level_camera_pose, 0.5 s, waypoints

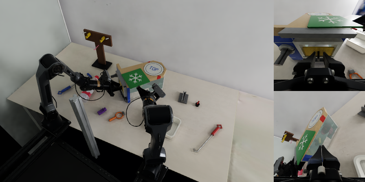R 60 845 736, -1 41 91, 65 70 -31, 0. L -110 895 825, 84 44 32, 36 0 -93, 22. Camera 993, 0 75 66, 100 0 0
R515711434499541591565570469000 L472724456584544532536500407022

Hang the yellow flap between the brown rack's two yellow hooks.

R516712434500541591564570468000 L478724459584543533537500407022
